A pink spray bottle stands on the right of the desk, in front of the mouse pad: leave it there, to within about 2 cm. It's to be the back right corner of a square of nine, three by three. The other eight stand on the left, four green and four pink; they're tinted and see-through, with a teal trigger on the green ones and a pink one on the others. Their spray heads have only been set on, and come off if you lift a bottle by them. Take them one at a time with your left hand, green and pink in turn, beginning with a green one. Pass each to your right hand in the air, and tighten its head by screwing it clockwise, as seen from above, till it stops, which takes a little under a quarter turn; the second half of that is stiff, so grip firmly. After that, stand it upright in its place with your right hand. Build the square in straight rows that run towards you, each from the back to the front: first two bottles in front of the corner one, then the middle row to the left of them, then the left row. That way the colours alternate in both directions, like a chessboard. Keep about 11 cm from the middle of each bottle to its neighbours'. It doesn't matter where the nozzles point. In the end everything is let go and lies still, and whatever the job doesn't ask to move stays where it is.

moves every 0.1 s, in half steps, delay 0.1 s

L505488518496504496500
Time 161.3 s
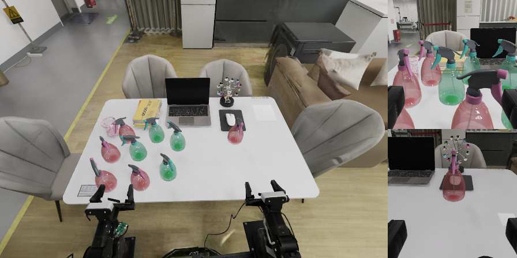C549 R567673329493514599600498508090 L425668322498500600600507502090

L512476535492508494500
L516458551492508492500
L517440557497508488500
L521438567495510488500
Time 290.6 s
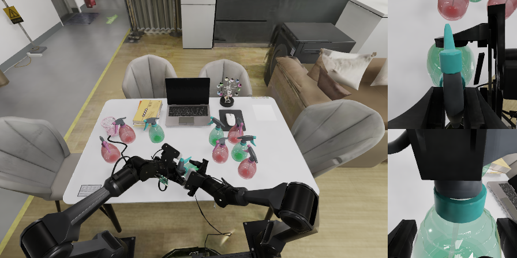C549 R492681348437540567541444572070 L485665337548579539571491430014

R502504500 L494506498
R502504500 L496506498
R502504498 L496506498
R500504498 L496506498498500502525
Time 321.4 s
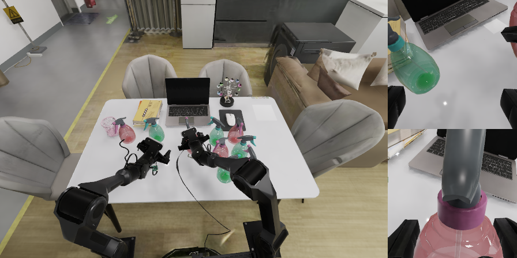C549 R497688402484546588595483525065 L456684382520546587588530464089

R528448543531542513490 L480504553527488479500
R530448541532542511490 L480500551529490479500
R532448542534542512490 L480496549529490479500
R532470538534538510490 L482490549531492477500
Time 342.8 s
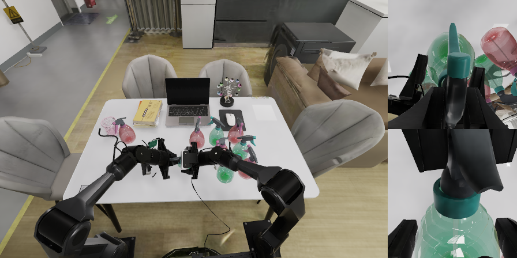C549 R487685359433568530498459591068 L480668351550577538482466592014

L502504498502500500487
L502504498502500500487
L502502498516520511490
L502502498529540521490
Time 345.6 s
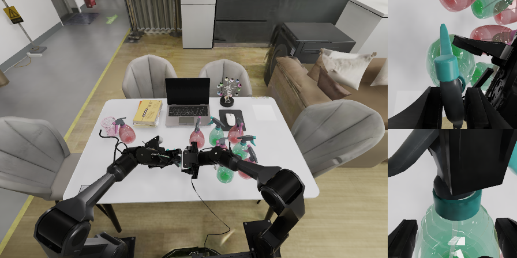C549 R486685358433569528496459591068 L479670351549578538585447500035

R505500512 L506492502491484488500
R507498516502508500490 L506492502489482485500
R507498516502506500490 L506492502491484488500
R505498512502506500490 L506492502492486490500
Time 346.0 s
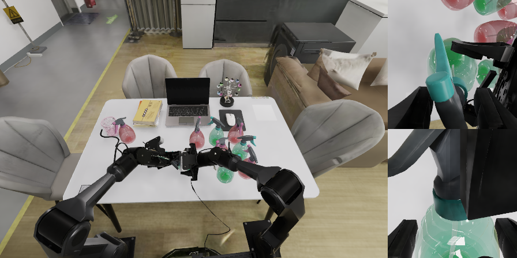C549 R486685357433569527495459591068 L479670351549578538584446503037

R506500510 L496482498494490492500
R506500508 L486470491498494494500
R504502504 L473452481
L461436474
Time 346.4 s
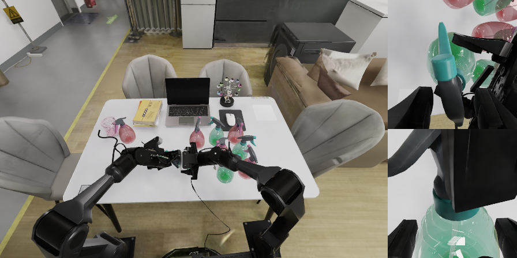C549 R486684359433569529497459591068 L478667349550578538582443507037

L469452483
R500506510498514504490 L468466491502498504513
R497510520496530506490 L464476498504496506513
R495514526494542510490 L455488516509494512507
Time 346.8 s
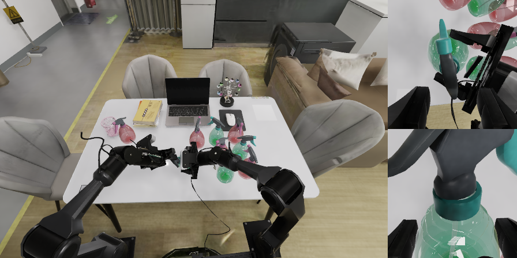C549 R487684362434567534504458591068 L473659345550577539582443507049

R493520524493546512490 L453498530515492515500
R495526520493546512490 L450514546521492521512
R497526522493546512490 L445524560527490523512
R501526522495546512490 L441536567529490525520
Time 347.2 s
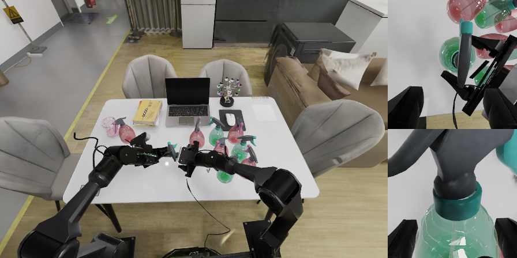C549 R486685366440563549530461587068 L467660350543577548586449505060

R503524522497544512490 L439542573529490527515
R503522520499544512490 L439544575529490527522
R503520520501542512490 L438548577527490527515
R505516518505542512490 L436548577527490527508
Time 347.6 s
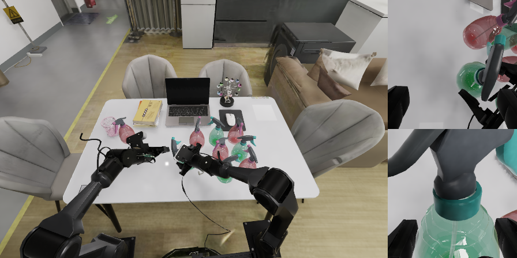C549 R486688370450561562556468576068 L459666359531573560591459503088

R507514520508540510490 L434546577529490527500
R509510520507542512490 L432544577529490527500
R511506521507542512490 L432540577531492527500
R507498514510528508490 L451526556523496521500
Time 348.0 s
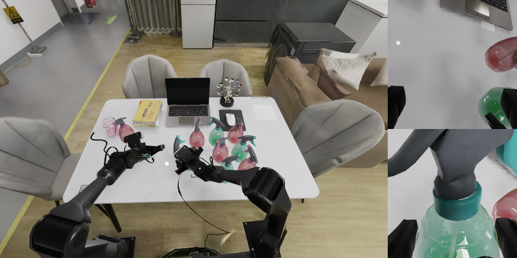C549 R488692372462558573575473560068 L450674370520568570595468504089

R505488516512528509490 L451524554523496519500
R503484516514532511490 L445524558527496521500
R509480520515538513490 L435530565531496523500
R511478521517540515490 L431530565531496523500
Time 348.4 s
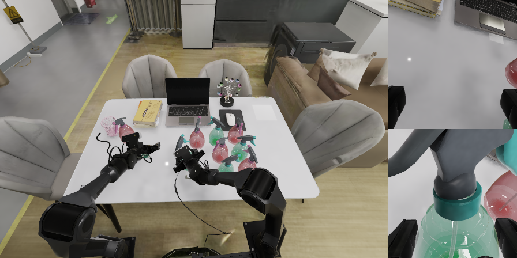C549 R489692374473554580587479544068 L442679377511562577597476505089

R515474521519540515490 L431526563533498522500
R515470521519538515490 L433522559533500518500
R517466519521538517490 L435518555533502516500
R517464517521536517490 L438514553533502514500
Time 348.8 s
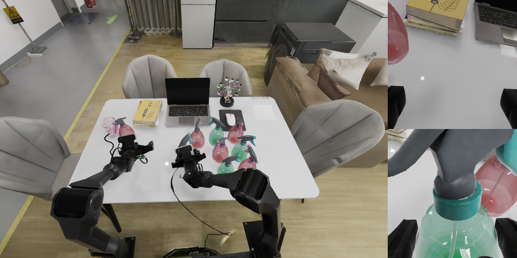C549 R492691377488549587597488520068 L430687386503553585599485506089

R525468517523536515490 L440510549533504514500
R531472519523536515490 L442508545533506514500
R545490526524528509490 L446502540533508514500
R557506531524520505490 L452498536532508511500
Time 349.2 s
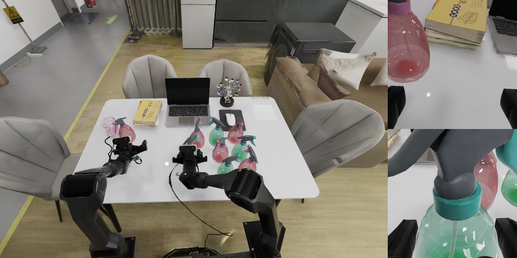C549 R497691378503544590600500497068 L420693392500544590599489505089

R553508530522510499490 L465488528528508509500
R551508528520502491490 L463484530532510509500
R541504524519496487490 L458478532536510510500
R525496517517494487490 L471472529532510509500
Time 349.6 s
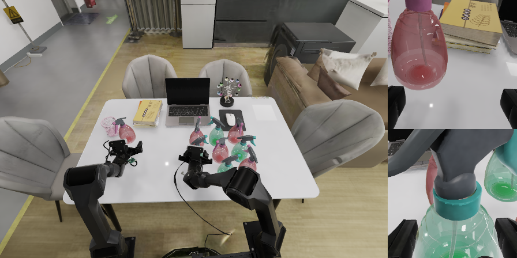C549 R506696382508541591599505489068 L412698395500536593600491503089

R517490513515494487490 L473468525532510509500
R516494509513494487490 L473464525532510509500
R516496507513494487490 L473464523532510509500
R516496507511494486490 L481462517528508509500
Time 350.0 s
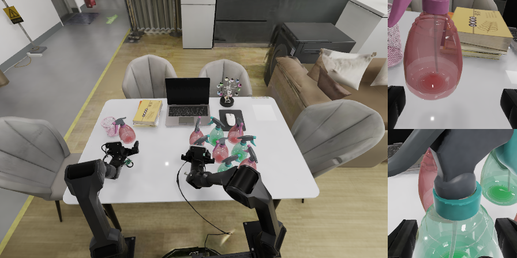C549 R507696383507539592599505490068 L407700398502529596600494500089

R514496505511494486490 L487460515526508509500
R512498505509494484490 L487456515526508509500
R510498504509494484490 L487456515526508509500
R510500504509496486490 L487456515526508507500
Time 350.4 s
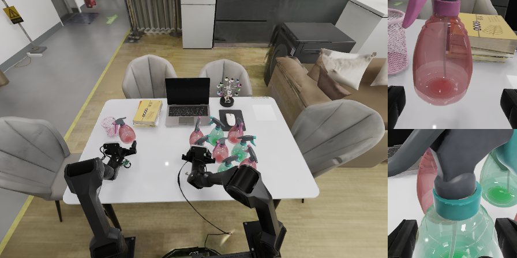C549 R508696383507538592599506490068 L404701399502524597600496499089

R510502502509496486490 L487456513526508507500
R510502502509494486490 L487454513526508507500
R510502502509494484490 L491454512524508507500
R508502502507494484490 L498452510522506507500
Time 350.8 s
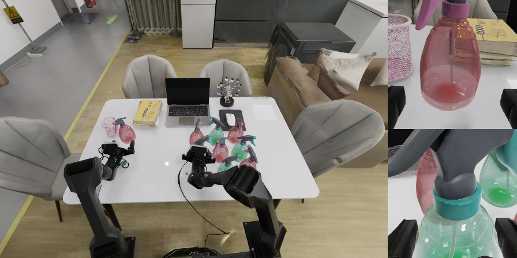C549 R508696383507537592599506490068 L401701401503520598600498497089

R510502502507496484490 L504454508520506507500
R508502502507496484490 L504454506518506505500
R508502502507496486490 L504454506518506505500
R506502502504496490490 L504454506518506503500
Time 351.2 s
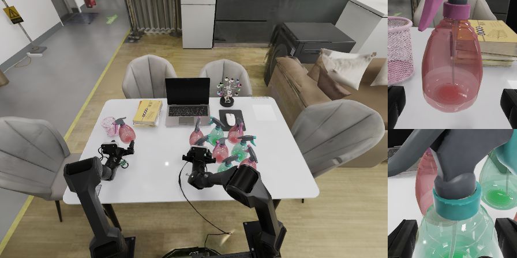C549 R508696384507535593600502491068 L401701401504518598600499497089

R504500502502498494490 L504460506516504503500
L502470504510502502500
L500480502506502502500
L500486500
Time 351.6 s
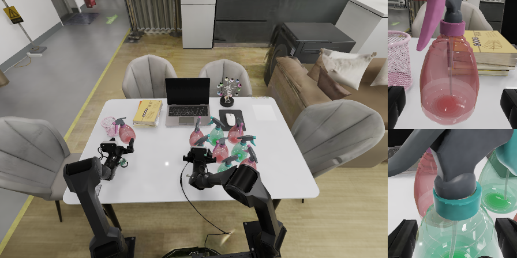C549 R509696384507534594600500493068 L401697402505513599600500495089

L500492500
hold
hold
hold
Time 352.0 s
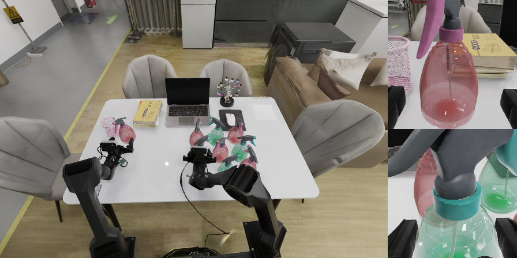C549 R509696384507534594600500493068 L401696402506512599600500494089

R500500500500500500523 L497514526502498500500
R500500500500500500523 L496526554506498502500
R500500500500500502517 L493534560506498502500
R494490500 L499544558
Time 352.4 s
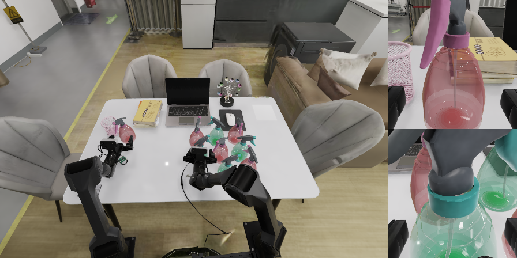C549 R510697384508535593600498492089 L400697408505508600600503495089

R492488500 L503542558502500498500
R492486494 L506536550
R493484488 L504532538
R491476468 L503524524
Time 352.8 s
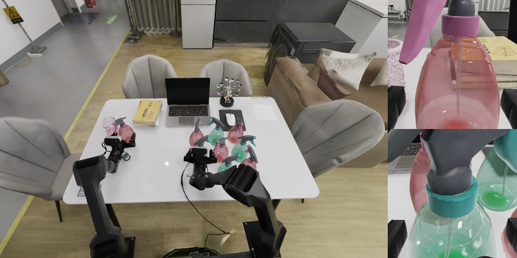C549 R510697384508535593600499492089 L400702416506505600600503494089

R492470452 L501518514
R491462438 L502514508
R491456434 L502514504
R495462442 L502514504496498496500
